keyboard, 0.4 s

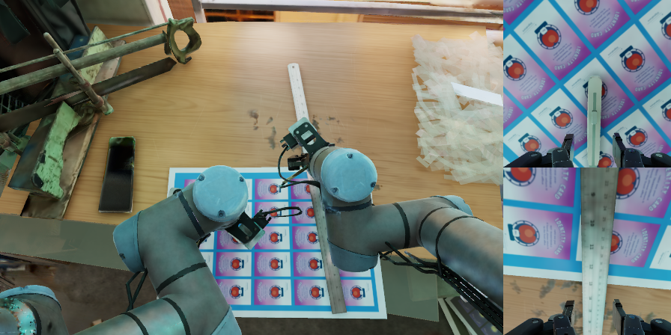R 102 762 337, -5 87 50, -99 0 -10, 44. L -113 758 194, -15 98 14, -67 0 -75, 44. Camera 802, -5 92 38, 100 6 0

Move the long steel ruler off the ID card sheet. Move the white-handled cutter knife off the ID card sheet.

R> a1 f5 L> f5 x1
